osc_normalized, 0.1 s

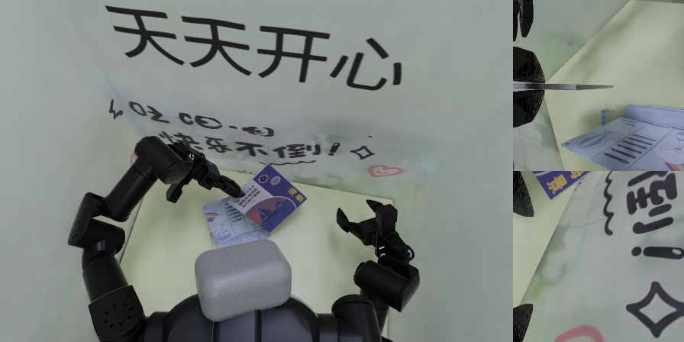R 384 -328 248, 78 24 -57, 29 -96 -1, 92. L 412 31 263, -19 -71 -68, 78 31 -55, 6. Camera 50 -43 1286, 40 2 -92, 1 -100 -2

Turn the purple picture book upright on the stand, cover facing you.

[0.000, 0.000, 0.000, 0.000, 0.000, 0.000, -1.00, 0.010, 0.063, -0.006, 0.088, 0.033, -0.061, 1.00]
